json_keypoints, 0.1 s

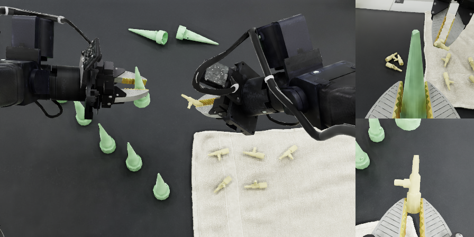R 324 -48 140, 28 69 -67, 95 -28 11, 8. L 356 62 158, 6 -96 -27, -100 -8 4, 17. Camera -15 1 716, 48 0 -88, -4 -100 -2
{"right": {"points": [291.1, -130.1, 220.6, 310.8, -43.7, 138.4, 337.9, -51.7, 141.4]}, "left": {"points": [348.1, 177.7, 190.0, 337.4, 60.9, 158.6, 373.9, 63.7, 157.1]}}

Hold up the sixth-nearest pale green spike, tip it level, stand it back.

{"right": {"points": [291.9, -129.3, 221.8, 315.5, -43.8, 140.3, 334.6, -49.3, 142.5]}, "left": {"points": [340.1, 164.6, 197.0, 332.4, 48.3, 166.9, 352.4, 48.7, 166.6]}}
